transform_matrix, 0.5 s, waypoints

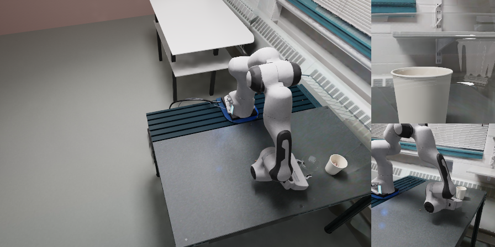R 515 116 69, 14 98 -10, 99 -14 0, 65. Camera 973 -642 1151, -64 17 -75, 26 96 0
matrix: 0.015 0.990 0.140 0.515 0.102 -0.141 0.985 0.116 0.995 -0.001 -0.103 0.069; gripper: 0.065

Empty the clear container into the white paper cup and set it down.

matrix: 0.011 0.991 0.137 0.517 0.105 -0.137 0.985 0.116 0.994 0.003 -0.106 0.059; gripper: 0.061
